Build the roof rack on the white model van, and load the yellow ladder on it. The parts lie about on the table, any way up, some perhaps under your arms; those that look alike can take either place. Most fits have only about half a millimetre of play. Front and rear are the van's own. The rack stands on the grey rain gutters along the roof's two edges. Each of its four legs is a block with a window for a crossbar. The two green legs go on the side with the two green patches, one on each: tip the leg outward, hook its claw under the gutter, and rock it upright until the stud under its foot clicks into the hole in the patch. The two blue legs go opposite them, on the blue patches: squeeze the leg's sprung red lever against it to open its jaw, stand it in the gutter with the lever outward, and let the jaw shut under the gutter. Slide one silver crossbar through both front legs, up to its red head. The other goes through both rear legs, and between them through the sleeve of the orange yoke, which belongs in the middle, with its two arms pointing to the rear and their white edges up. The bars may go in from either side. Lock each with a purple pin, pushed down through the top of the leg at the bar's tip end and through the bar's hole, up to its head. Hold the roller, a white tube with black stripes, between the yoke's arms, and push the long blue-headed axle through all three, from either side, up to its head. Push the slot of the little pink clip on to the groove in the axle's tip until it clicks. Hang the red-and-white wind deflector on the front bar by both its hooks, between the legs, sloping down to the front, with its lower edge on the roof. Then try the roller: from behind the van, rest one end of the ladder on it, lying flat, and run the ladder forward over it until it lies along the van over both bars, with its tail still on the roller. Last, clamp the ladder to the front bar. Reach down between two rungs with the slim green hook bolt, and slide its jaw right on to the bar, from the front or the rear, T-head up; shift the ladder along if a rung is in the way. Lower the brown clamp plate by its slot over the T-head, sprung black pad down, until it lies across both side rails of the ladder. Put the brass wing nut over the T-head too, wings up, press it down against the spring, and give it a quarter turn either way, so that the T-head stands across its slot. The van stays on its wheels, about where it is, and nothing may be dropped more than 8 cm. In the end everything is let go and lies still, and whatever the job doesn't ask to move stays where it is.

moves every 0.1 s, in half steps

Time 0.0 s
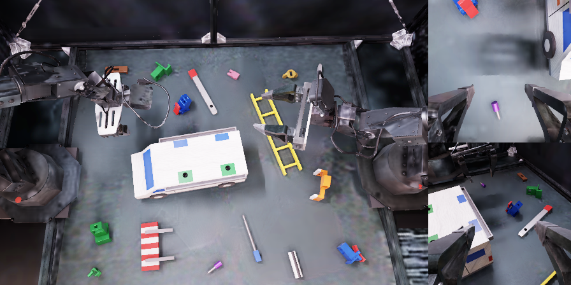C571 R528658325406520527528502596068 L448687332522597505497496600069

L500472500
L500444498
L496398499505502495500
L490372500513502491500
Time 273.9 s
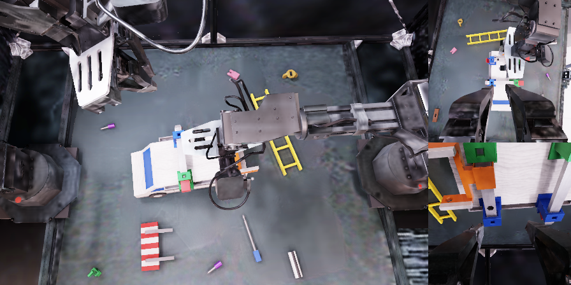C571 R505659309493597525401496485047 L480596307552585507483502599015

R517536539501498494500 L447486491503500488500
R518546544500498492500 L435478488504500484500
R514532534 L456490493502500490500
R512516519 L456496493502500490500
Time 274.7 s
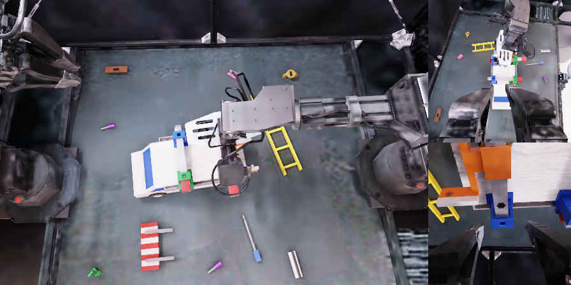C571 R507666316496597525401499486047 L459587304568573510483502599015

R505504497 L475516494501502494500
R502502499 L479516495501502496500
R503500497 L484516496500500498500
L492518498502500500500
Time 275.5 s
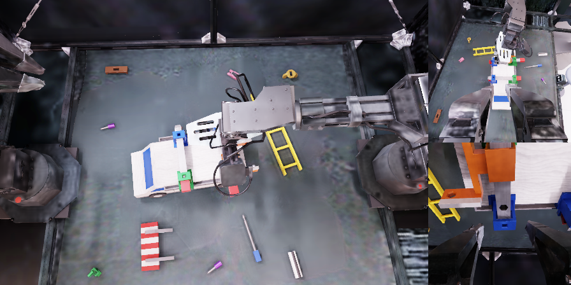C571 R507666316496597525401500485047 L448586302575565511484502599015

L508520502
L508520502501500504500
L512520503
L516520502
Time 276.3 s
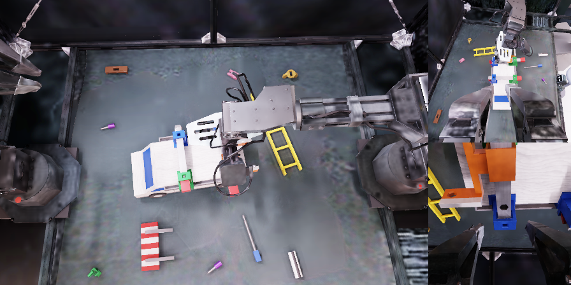C571 R508666316496597525401500485047 L447587302575565512484502599015

L512512503
L505506503
L501502502
hold
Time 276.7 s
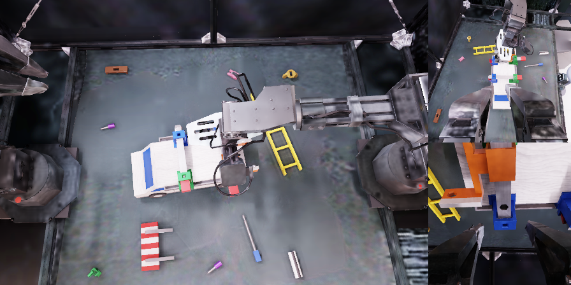C571 R508666316496597525401500485047 L448588302574566511484501599015

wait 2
R497508503
R496518507498498501500
R496518507
R501522506
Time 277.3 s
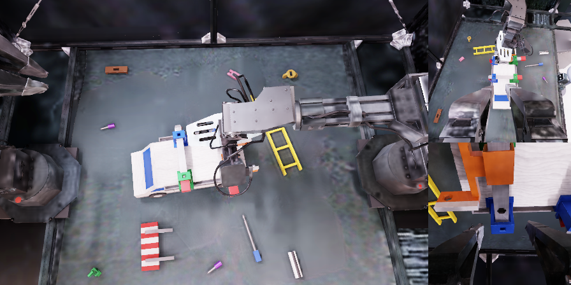C571 R507668316495597524401499483047 L448588302574566511484501599015

R500522508
R500524508
R500524510
R501526511
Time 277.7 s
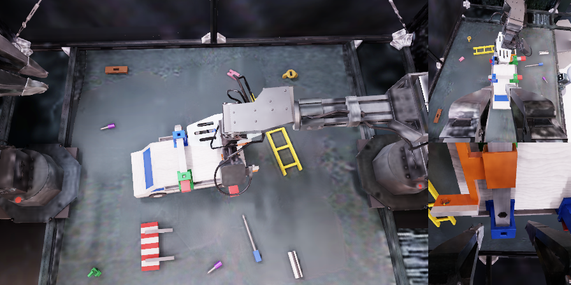C571 R507670317494597524401498483047 L448588302574566511484501599015

R500526508
R500524508
R501522506
R502518507
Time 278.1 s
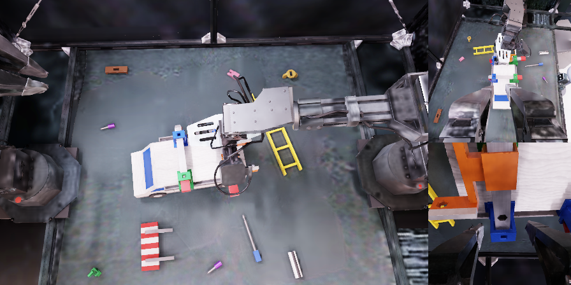C571 R507671317494597524402498483047 L448588302574566511484501599015

R501518504
R502516507
R501516504
R503512505
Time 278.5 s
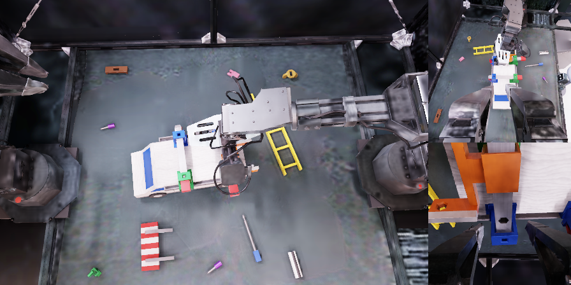C571 R507672317495597524401499483047 L448588302574566511484501599015

R501506502
hold
hold
hold
R500500500500500500460
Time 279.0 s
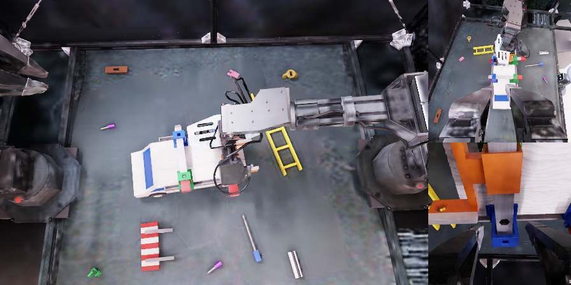C571 R507673318495597524401499483041 L448588302574566511484501599015

R498500500500500500460
R498500500500500500466
R500500500500500500473
R498500500500500500473
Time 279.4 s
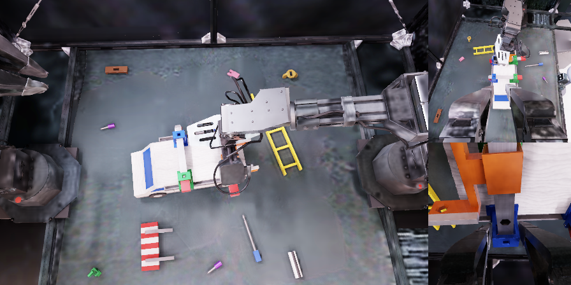C571 R507673318495597524401499483028 L448588302574566511484501599015

R498500500500500500473
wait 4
R504502501
R510502502501502502490
R508502502
R508502502
R508502502
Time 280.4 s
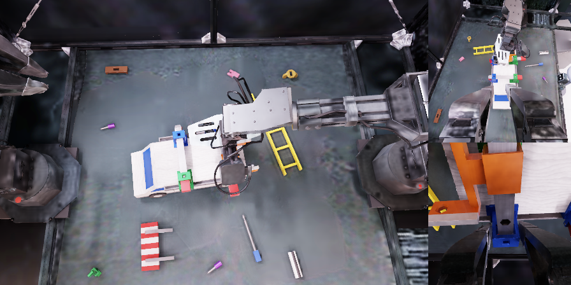C571 R507673318494597524401498484028 L448588303574566511484501599015

R506500501
R506502501
R508502502
R508502502
R506502501
R506502501
R506502501
R512504501503502497490
R516506502503502495490
R516504502
R514504501
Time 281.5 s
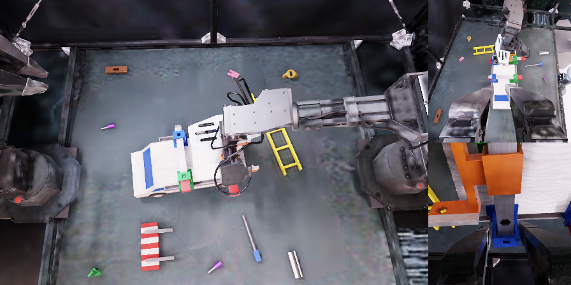C571 R507673318494597525401498484028 L448588303574566511484501599015

R514504501
R514502501
R514502501
R514502501
R514504501
R514502501
R518504502
R524506504
R523506506
R522506503501500494490
R517504504501502494490
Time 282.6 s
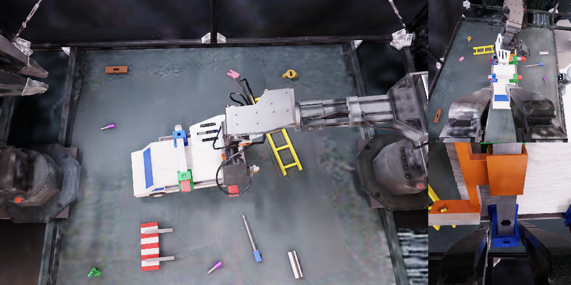C571 R508673318493597525401497484028 L448588303574566511484501599015

R518504502501502494490
R518506502501502494490
R516504504
R516506504
R514506503
R506502501500500498490
R500502500500500500490
R500500500500500500524
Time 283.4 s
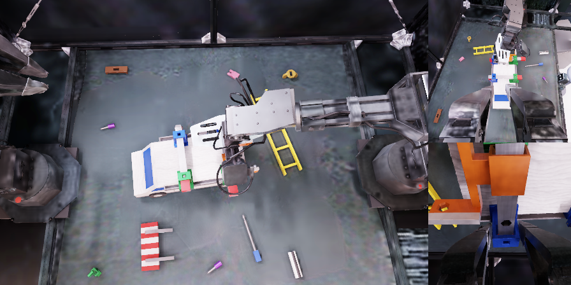C571 R508673318494597525401498484029 L448588303574566511484501599015

R502502500500500498524
R502502500500500498520
hold
R500494502
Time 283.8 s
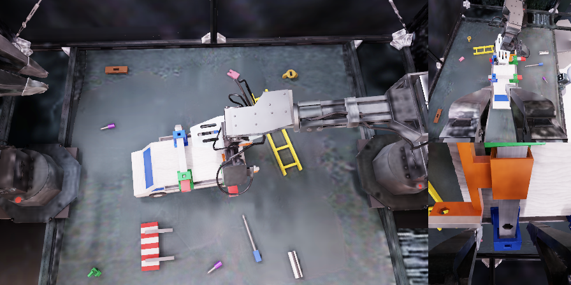C571 R509674318495597525401499484050 L448588303574566511484501599015

R500494502
R500496500
R500486498
R501480496
R500450490
R498424481
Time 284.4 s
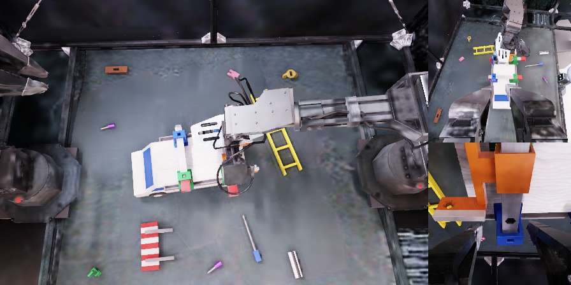C571 R509671318497597525401501485050 L448588303574566511484501599015

R497436481
R498462485
R497480489
R496482493
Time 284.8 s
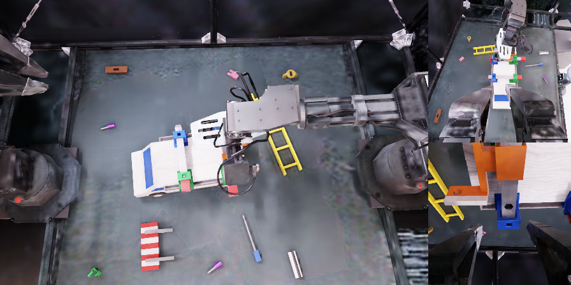C571 R510666317497597526401501486050 L448588303574566511484501599015

R496486493
R496486493
R496488493
R497492495
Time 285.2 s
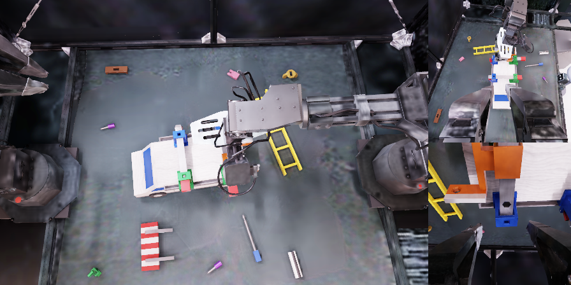C571 R509665316495597525401499485050 L448588303574566511484501599015

R499496498
hold
hold
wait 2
R501476494504500501460
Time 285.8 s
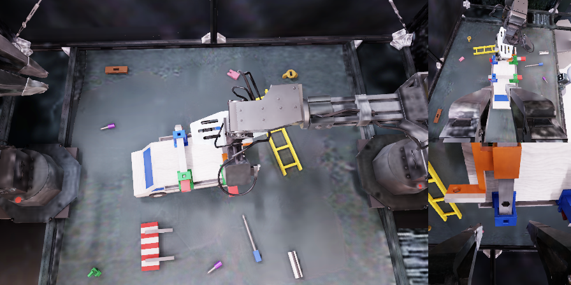C571 R509664316495597525401499484044 L448588303574566511484501599015

R501450486507502504460
R506446460520504509463
R509458440530506512482
R506476450523502508500
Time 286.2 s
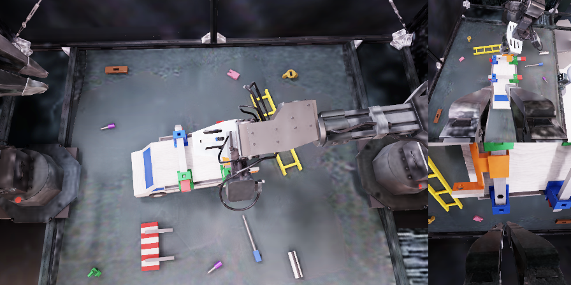C571 R509655308489593536401494485000 L448588303574566511484501599015

R512492450525502506500
R516502452533508508500
R516510434539506510500
R515516421541504510500
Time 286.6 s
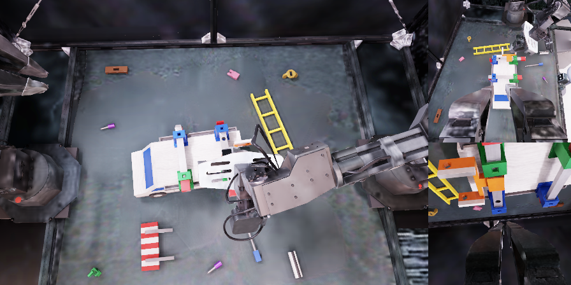C571 R511653297484584552401489488000 L448588303574566511484501599015

R516532428541504508500
R514542433543506509500
R512536460530504503500
R509538463528504503500
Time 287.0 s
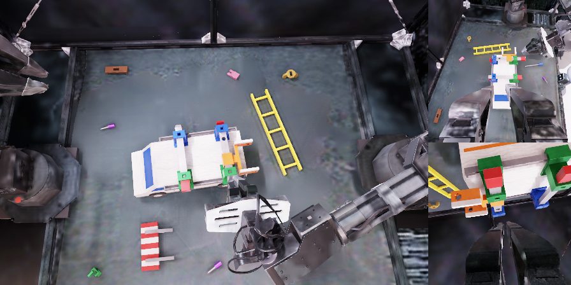C571 R513657285480571567402484487000 L448588303574566511484501599015

R508540467530506505500
R509542463530504505500
R507528473520500503500
R502528484516502504500
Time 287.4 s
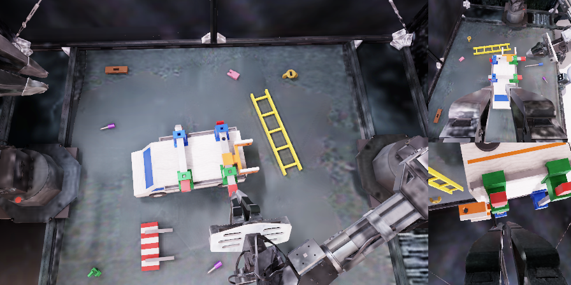C571 R514661279479562575402483487000 L448588303574566511484501599015

R499532496514504503500
R501536496514504503500
R501532494512502503500
R501528494512500501500
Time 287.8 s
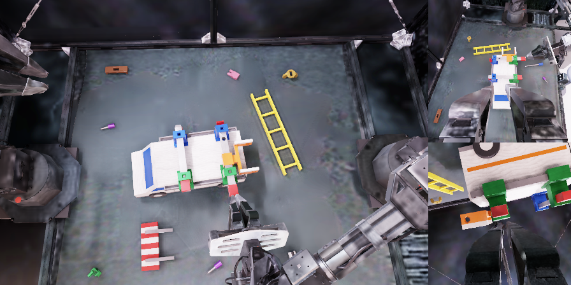C571 R514665277479557579403481488000 L448588303574566511484501599015

R502526499512500501500
R504526499512502501500
R504526499510502500500
R506526501511502499500
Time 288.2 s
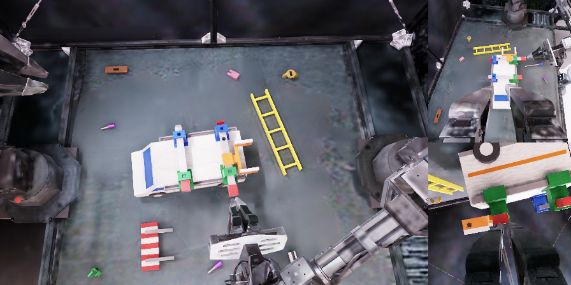C571 R514668276478554581403480488000 L448588303574566511484501599015

R503520503509500498500
R503516505506500499500
R503512505
R503512505
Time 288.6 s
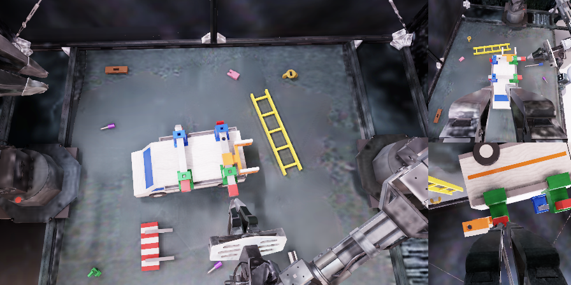C571 R514669276478554582403479487000 L448588303574566511484501599015

R504512507507502498500
R505512505507500498500
R503508503
R503504503
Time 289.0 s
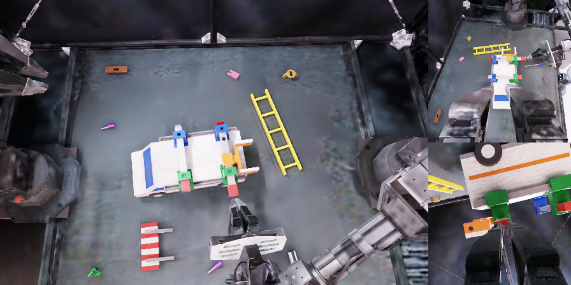C571 R514670276478552583403480487000 L448588303574566511484501599015

hold
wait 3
R499502506
R497500512
R496500516
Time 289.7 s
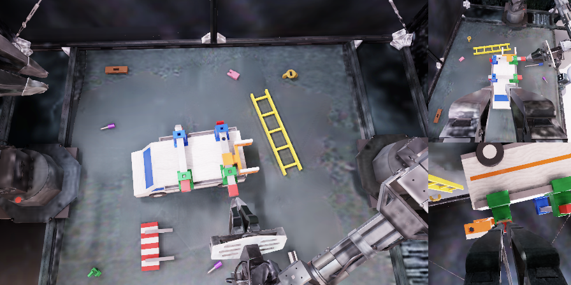C571 R514671277478551583403481486000 L448588303574566511484501599015

R497498520
R496496526
R496492526
R494488525
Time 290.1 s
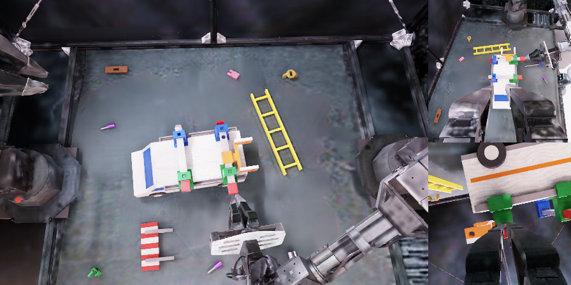C571 R514672279478551584403482485000 L448588303574566511484501599015

R494488523
R497488522
R496486524500504502500
R494486523
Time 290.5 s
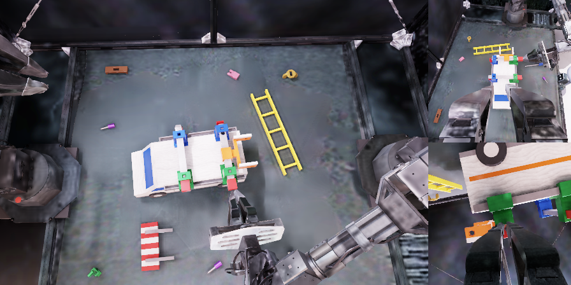C571 R514672282479550584403482486000 L448588303574566511484501599015

R495486528
R495488528
R493488527
R496488526
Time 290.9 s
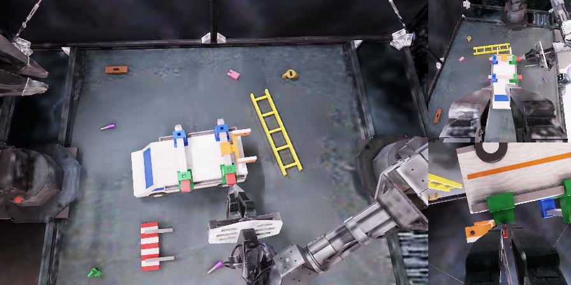C571 R514672285479550584403482486000 L448588303574566511484501599015

R497486522
R496488516498504501540
R498488510498504501540
R500486502500504502537
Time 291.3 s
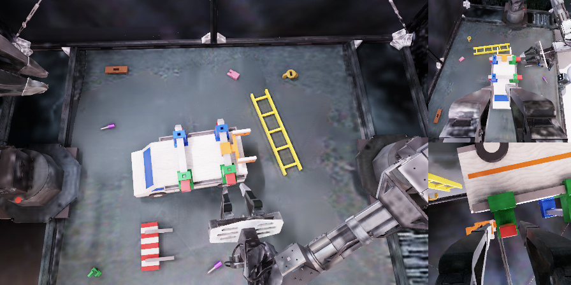C571 R514672285479550584402483486036 L448588303574566511484501599015

R497488497497504503518
R496488491497502503506
R496492484
R497494481
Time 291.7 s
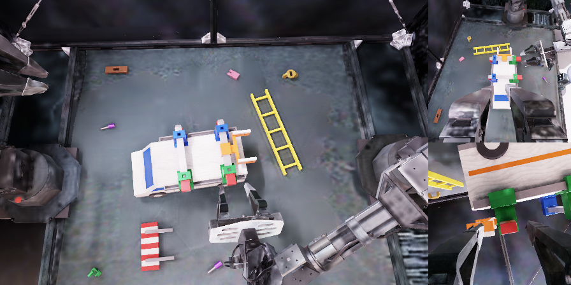C571 R514671284480550584402482488047 L448588303574566511484501599015

R497494479
R499494477
R498494483
R495496488
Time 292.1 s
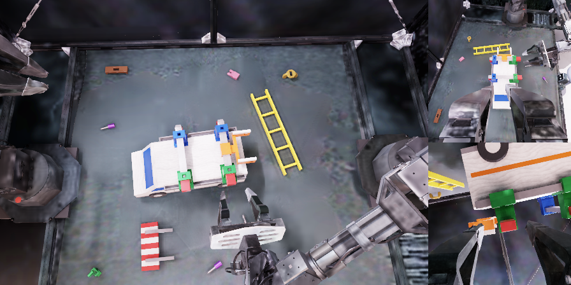C571 R515671282480550584402482487047 L448588303574566511484501599015

R494496492
R495496495
R495494497
R495494497
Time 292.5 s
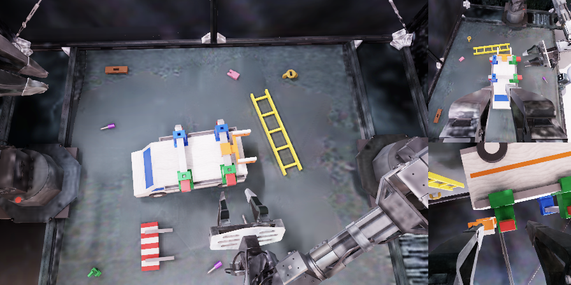C571 R514671281480550584402482488047 L448588303574566511484501599015

R497496497
hold
hold
hold
R500472500500496498520
